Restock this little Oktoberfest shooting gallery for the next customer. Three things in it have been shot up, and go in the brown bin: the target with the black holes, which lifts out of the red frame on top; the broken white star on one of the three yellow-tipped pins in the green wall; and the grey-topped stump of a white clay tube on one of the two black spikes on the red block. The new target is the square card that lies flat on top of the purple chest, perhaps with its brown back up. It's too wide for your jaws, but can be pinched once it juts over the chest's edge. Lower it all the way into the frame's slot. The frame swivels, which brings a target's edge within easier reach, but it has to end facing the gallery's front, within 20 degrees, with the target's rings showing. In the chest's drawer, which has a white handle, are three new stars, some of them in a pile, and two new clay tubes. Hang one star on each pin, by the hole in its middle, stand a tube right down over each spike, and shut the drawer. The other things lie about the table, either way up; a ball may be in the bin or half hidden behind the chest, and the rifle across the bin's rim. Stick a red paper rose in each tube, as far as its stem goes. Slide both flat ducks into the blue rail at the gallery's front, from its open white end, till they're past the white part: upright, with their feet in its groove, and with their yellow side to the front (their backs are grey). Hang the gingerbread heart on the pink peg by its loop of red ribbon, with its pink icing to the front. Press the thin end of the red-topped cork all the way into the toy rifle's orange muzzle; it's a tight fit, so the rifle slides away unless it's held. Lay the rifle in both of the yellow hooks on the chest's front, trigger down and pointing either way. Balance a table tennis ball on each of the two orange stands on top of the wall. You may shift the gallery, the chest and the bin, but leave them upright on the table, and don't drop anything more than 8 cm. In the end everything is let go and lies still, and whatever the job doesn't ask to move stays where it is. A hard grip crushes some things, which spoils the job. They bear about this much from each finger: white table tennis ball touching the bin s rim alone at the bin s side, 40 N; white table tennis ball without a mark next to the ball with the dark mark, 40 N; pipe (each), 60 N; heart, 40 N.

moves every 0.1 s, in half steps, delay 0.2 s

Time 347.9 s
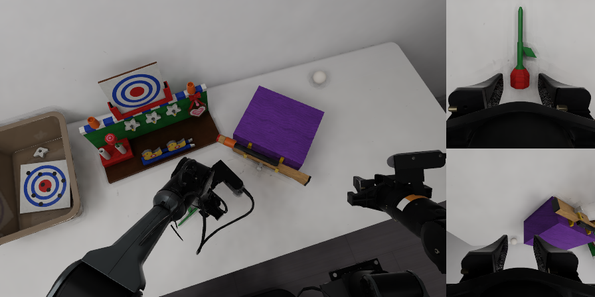C567 R573647292496580560400502491038 L485691290501600500431500573046

L502508494
L502506494
L501504496
hold
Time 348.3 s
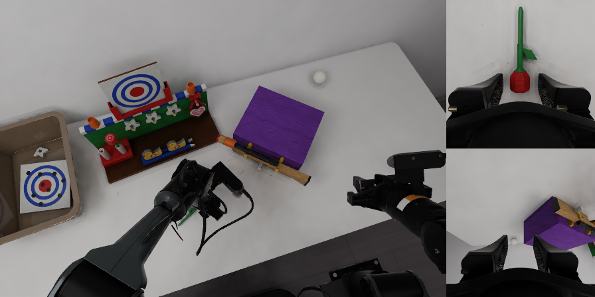C567 R573647292496580560400502491038 L484693290501600500431500573046

hold
hold
L500500500500500500495
L500500500500500500495
L502500501500500500490
